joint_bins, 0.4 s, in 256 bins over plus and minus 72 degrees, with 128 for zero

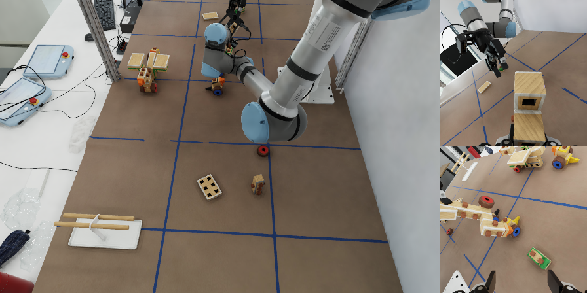R joints 40 -95 110 -20 120 58, 367 -289 200, 15 65 -74, 46 -71 -53, 77. L joints -36 -130 -84 -164 -132 29, 399 -27 253, -15 -81 -56, -77 45 -45, 32. Camera 385 1124 1007, 2 -57 -82, -100 -4 0

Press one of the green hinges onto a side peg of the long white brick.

134 114 130 116 128 145 226 132 121 142 122 136 169 0
